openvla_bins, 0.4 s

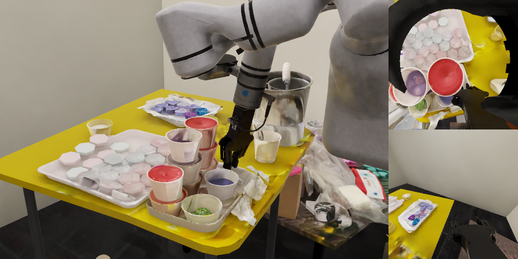R 161 -276 1413, -81 43 41, 23 -41 88, 62. L 79 73 901, -18 88 44, 70 -20 69, 17. Camera 462, 0 -92 -40

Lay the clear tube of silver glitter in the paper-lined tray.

128 128 128 128 128 128 255 127 137 132 128 128 128 65
